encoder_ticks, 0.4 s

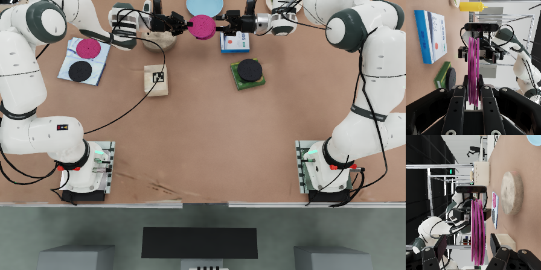R joints 12 47 10 -98 102 107 -59, 585 -50 174, 2 100 1, 0 1 -100, 69. L joints 6 51 -30 -99 -85 120 55, 581 70 166, -4 -100 -8, 2 -8 100, 17. Camera -230 13 1121, 29 0 -96, 0 -100 0
2180,2587,2165,928,3211,3261,1372,69,2121,2625,1704,924,1086,3409,2670,17

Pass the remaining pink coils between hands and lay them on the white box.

2180,2579,2164,921,3208,3263,1373,70,2114,2626,1689,929,1053,3428,2691,0
